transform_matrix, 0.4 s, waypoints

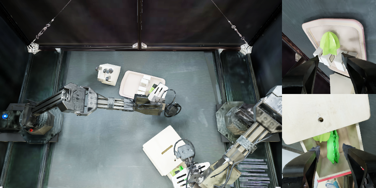R -225 -180 111, 23 10 -97, 35 -93 -1, 39. L 151 -63 55, 64 1 -77, -67 50 -55, 42. Camera -255 1 1016, 37 -1 -93, 0 -100 1
right matrix: 0.906 0.355 0.231 -0.225 0.341 -0.935 0.101 -0.180 0.252 -0.013 -0.968 0.111; gripper: 0.039
left matrix: -0.386 -0.668 0.636 0.151 -0.863 0.505 0.006 -0.063 -0.325 -0.546 -0.772 0.055; gripper: 0.042

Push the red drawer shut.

right matrix: 0.907 0.362 0.214 -0.233 0.344 -0.931 0.119 -0.181 0.242 -0.035 -0.970 0.127; gripper: 0.040
left matrix: -0.391 -0.665 0.636 0.147 -0.868 0.496 -0.016 -0.065 -0.305 -0.559 -0.771 0.076; gripper: 0.043
